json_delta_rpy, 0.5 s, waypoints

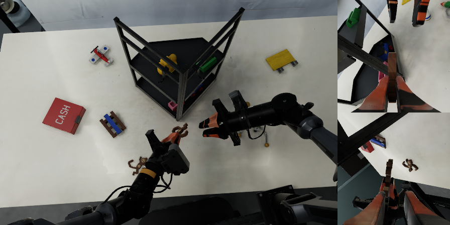R 243 -59 178, -2 85 -53, -61 -43 -66, 27. L 229 30 153, 73 -52 -44, -67 -45 -59, 9. Camera 73 59 874, 31 -2 -95, -8 -100 -1

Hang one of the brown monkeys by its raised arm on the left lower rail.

{"right": {"position": {"x": -12.4, "y": 4.5, "z": 11.8}, "rotation": {"roll": -15.6, "pitch": -32.4, "yaw": 10.2}, "grip": 0.32}, "left": {"position": {"x": 86.6, "y": 77.5, "z": 87.5}, "rotation": {"roll": -8.6, "pitch": 19.4, "yaw": 4.0}, "grip": 0.00}}
